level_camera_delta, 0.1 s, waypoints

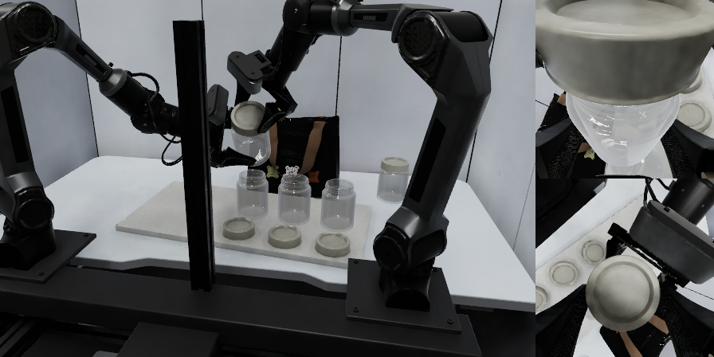R -29 199 817, -42 87 26, -58 -48 66, 72. L -33 276 871, 91 35 21, -5 61 -79, 74. Camera 487, 0 38 93, 100 -1 0

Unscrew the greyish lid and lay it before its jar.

R508496493501499499487 L497503504499498501488
